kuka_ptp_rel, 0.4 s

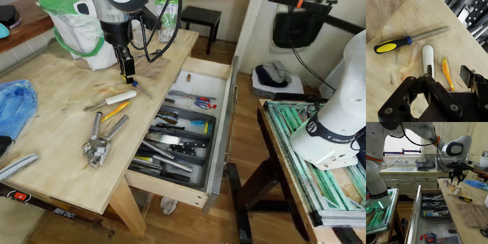R joints 1 25 -13 -96 6 121 -43, 660 -109 112, 0 0 -100, -48 88 0, 55. Camera 498 367 448, -4 -66 -75, -100 -1 6

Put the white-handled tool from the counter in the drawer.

PTP_REL {A1 -0.67, A2 4.57, A3 0.57, A4 5.27, A5 -0.24, A6 -0.60, A7 -1.22}
GRIP(55.2)
